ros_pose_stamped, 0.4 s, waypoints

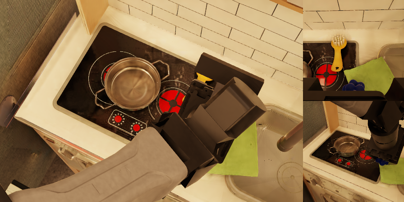R 284 -103 47, 58 1 -82, 0 -100 -1, 39. Camera 75 -113 766, 29 15 -94, 44 -90 0
pose: {position: {x: 0.2845, y: -0.1030, z: 0.0465}, orientation: {x: -0.953, y: 0.003, z: -0.302, w: 0.006}}
gripper: {position: 0.0393}

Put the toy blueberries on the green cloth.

pose: {position: {x: 0.2921, y: -0.1089, z: 0.0301}, orientation: {x: -0.950, y: 0.001, z: -0.312, w: 0.002}}
gripper: {position: 0.0200}
